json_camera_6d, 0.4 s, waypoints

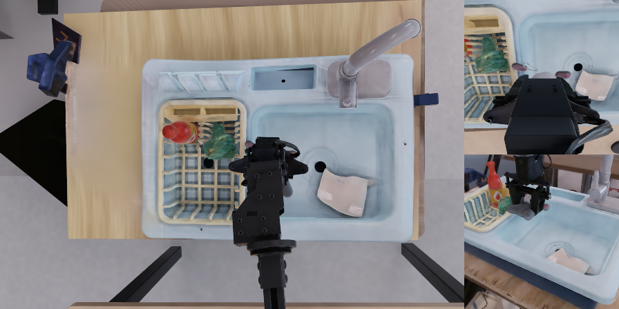R 53 18 653, 12 -1 99, 99 3 -12, 35. Camera 739, -12 3 -99
{"arm": {"position": [0.053, 0.018, 0.653], "rotation": [0.032, -0.999, -0.016, 0.992, 0.033, -0.120], "gripper": 0.035}}

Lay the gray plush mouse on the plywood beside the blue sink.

{"arm": {"position": [-0.096, 0.039, 0.646], "rotation": [0.017, -0.999, -0.030, 0.993, 0.021, -0.119], "gripper": 0.000}}
